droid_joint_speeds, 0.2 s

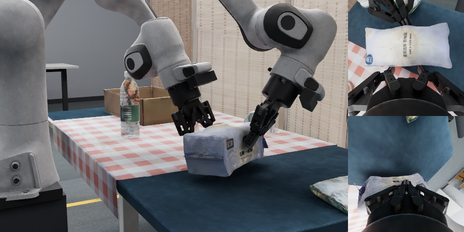R joints -7 34 -13 -102 3 103 -9, 477 -423 93, -53 11 -84, -73 -57 39, 1. L joints -42 36 -9 -114 22 174 -49, 423 -305 71, 24 -34 -91, -90 -43 -8, 69. Camera -100 -1127 319, 46 87 -19, 88 -47 0

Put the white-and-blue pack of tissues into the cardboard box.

[-0.03, -0.01, -0.01, 0.06, -0.01, -0.06, -0.03, 1.00, 0.06, -0.10, -0.05, -0.09, 0.02, -0.02, -0.01, 0.19]
